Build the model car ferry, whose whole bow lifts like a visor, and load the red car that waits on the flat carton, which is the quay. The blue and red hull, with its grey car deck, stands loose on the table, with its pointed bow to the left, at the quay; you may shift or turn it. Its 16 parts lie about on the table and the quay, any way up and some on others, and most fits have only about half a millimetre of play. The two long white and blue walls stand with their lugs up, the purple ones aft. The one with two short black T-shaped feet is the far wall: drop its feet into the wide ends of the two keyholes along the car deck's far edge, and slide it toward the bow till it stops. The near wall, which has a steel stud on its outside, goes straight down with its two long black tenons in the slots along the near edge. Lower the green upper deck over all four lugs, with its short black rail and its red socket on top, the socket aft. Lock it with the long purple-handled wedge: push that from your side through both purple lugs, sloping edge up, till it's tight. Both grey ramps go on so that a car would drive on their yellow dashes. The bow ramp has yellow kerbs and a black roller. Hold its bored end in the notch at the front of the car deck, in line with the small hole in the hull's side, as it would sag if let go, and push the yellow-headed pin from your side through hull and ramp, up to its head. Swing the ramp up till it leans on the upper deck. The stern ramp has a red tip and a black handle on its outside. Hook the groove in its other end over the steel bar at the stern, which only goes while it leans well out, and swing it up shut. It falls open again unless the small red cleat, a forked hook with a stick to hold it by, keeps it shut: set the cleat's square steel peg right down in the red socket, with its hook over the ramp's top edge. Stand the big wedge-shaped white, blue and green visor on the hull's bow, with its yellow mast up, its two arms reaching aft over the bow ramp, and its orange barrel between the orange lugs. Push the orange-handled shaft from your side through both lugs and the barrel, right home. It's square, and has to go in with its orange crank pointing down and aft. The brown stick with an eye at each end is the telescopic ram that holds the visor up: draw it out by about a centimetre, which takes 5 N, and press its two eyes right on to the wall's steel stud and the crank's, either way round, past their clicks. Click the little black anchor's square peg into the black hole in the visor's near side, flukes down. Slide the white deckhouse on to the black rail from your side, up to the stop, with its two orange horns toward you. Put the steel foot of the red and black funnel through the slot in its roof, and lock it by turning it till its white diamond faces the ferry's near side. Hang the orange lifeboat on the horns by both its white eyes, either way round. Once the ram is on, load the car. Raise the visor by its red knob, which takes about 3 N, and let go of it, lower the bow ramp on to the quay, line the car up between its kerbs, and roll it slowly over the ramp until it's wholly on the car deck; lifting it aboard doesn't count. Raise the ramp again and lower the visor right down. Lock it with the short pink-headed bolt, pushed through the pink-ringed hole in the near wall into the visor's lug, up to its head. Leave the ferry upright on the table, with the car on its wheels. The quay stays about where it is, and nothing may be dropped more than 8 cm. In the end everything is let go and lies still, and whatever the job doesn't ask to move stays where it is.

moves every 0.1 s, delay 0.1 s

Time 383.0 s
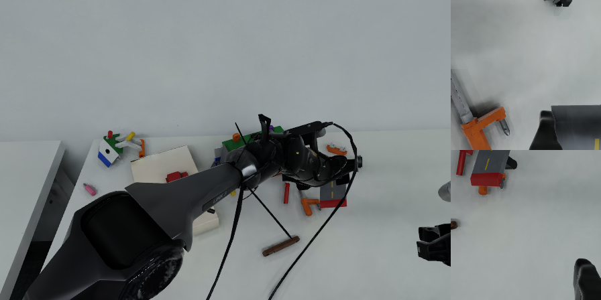C547 R575604301496579561600500507017 L550619341560574531580444479052

L481484495482483495490
L481484495482483495490
L481485494483483494490
L481485494483483494490
L481485494483483494490
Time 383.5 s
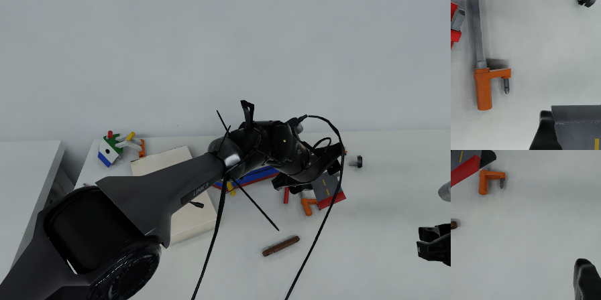C547 R575604301496579561600500507017 L543615338558577526577438512052

L482484494482483494490
L482484493481483494490
L482485493481482494490
L482485493481482493490
L483485492481482493490
